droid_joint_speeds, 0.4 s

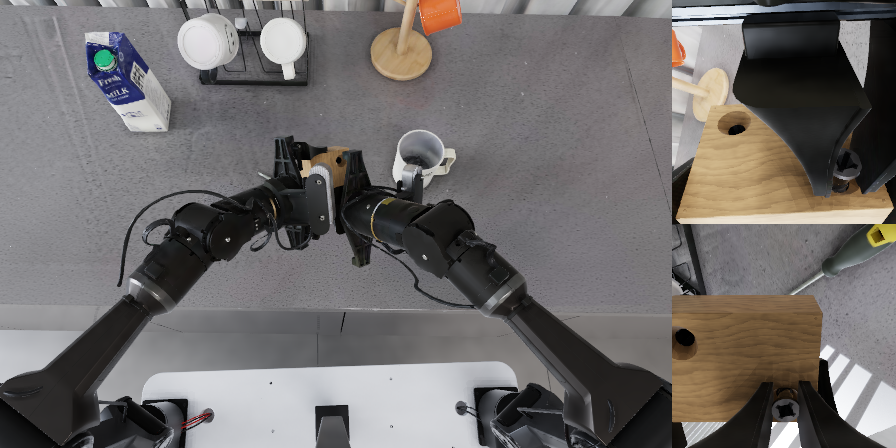R joints 39 88 -73 14 36 105, 314 -6 173, 48 54 -69, -79 -8 -61, 14. L joints -34 88 -70 -25 26 81, 346 11 172, 55 -58 -60, -78 -10 -62, 88. Camera 66 1 789, 33 -2 -94, -3 -100 1

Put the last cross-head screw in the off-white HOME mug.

[-0.01, -0.03, 0.00, 0.00, 0.04, 0.00, 0.90, -0.01, 0.00, -0.02, -0.02, 0.03, 0.01, 0.53]
